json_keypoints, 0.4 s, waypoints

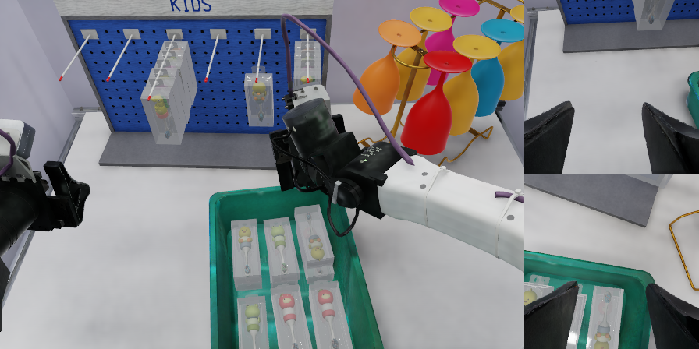R 372 -48 198, 83 18 -53, 26 -96 8, 62. L 267 327 274, 96 -10 -25, -11 -99 1, 66. Camera -122 -4 751, 65 5 -76, 2 -100 -4
{"right": {"points": [272.8, -69.7, 261.4, 361.5, -8.3, 194.5, 383.0, -87.7, 201.0]}, "left": {"points": [151.9, 339.1, 304.9, 262.8, 284.0, 274.8, 271.8, 369.3, 274.2]}}

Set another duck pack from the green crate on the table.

{"right": {"points": [277.1, -69.4, 259.2, 331.0, -16.9, 156.9, 350.6, -97.6, 159.5]}, "left": {"points": [152.3, 338.4, 306.4, 263.1, 283.8, 275.3, 272.0, 368.9, 275.1]}}
